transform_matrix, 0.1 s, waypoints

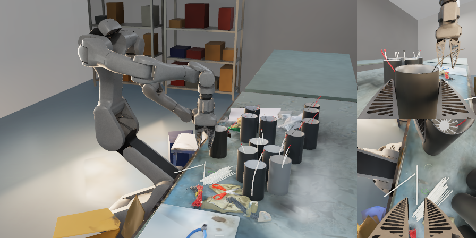R 499 -50 135, -1 1 -100, 97 25 -1, 38. L 522 145 111, 59 -81 0, -81 -59 0, 107. Camera 952 -1670 884, -32 88 -34, 94 34 0
right matrix: -0.251 0.968 -0.012 0.499 0.968 0.251 0.014 -0.050 0.016 -0.008 -1.000 0.135; gripper: 0.038
left matrix: -0.001 -0.808 0.590 0.522 0.004 -0.590 -0.808 0.145 1.000 0.002 0.004 0.111; gripper: 0.107

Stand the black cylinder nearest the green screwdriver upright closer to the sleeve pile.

right matrix: 0.006 1.000 0.002 0.476 1.000 -0.006 0.012 -0.054 0.012 0.002 -1.000 0.137; gripper: 0.039
left matrix: 0.005 -0.802 0.598 0.514 -0.001 -0.598 -0.802 0.154 1.000 0.003 -0.003 0.111; gripper: 0.120
